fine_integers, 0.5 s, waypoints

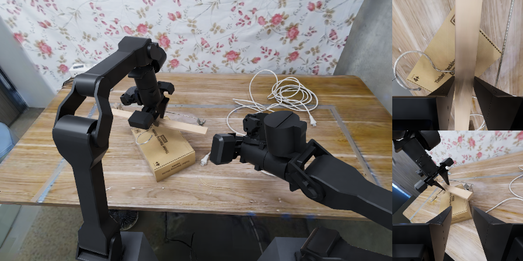R 233 -32 210, 70 61 -37, 45 -78 -44, 32. L 364 165 141, 2 -8 -100, 95 -30 4, 24. Camera -133 19 627, 68 3 -73, 4 -100 -1
23314,-3204,21048,-21665,-2499,-12103,3168,36357,16451,14081,24793,18115,-491,2402

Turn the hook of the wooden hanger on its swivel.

23548,-2848,20851,-21413,-2153,-12011,3172,37651,14619,15125,21006,21928,-820,0
